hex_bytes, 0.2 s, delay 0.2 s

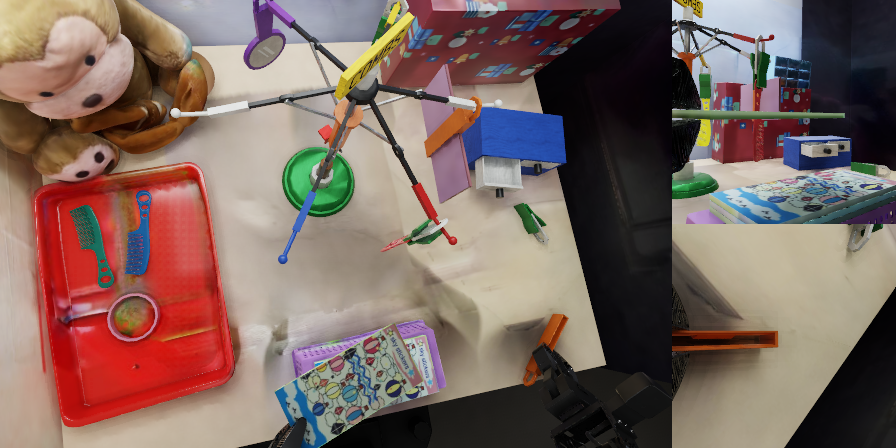R 555 707 -110, 35 78 51, 82 0 -57, 14. L 45 567 -180, 56 0 83, 0 100 0, 6. Camera 731, 17 97 18, 99 -17 0

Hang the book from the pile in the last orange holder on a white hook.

86B7F576F8067FD7FDFFF800800800800800800FFF
